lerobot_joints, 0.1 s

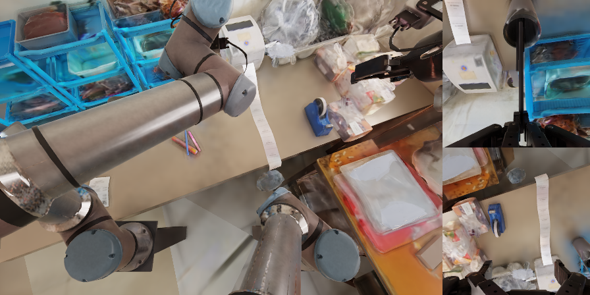R joints 46 -126 111 -95 -70 -42, 379 -357 423, 48 3 -88, -4 100 1, 87. L joints 43 -78 97 -145 -49 -42, 677 39 357, 78 13 -61, -17 98 -1, 6. Camera 76 -16 746, 38 0 -93, 0 -100 0
{"right_j1.pos": 45.8, "right_j2.pos": -125.8, "right_j3.pos": 110.9, "right_j4.pos": -94.8, "right_j5.pos": -69.8, "right_j6.pos": -41.9, "right_grip.pos": 99, "left_j1.pos": 43.4, "left_j2.pos": -77.8, "left_j3.pos": 97.2, "left_j4.pos": -144.9, "left_j5.pos": -48.7, "left_j6.pos": -42.4, "left_grip.pos": 7}

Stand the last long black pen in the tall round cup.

{"right_j1.pos": 45.8, "right_j2.pos": -125.8, "right_j3.pos": 110.9, "right_j4.pos": -94.8, "right_j5.pos": -69.8, "right_j6.pos": -41.9, "right_grip.pos": 100, "left_j1.pos": 39.2, "left_j2.pos": -71.5, "left_j3.pos": 110.8, "left_j4.pos": -175.0, "left_j5.pos": -37.9, "left_j6.pos": -37.0, "left_grip.pos": 0}
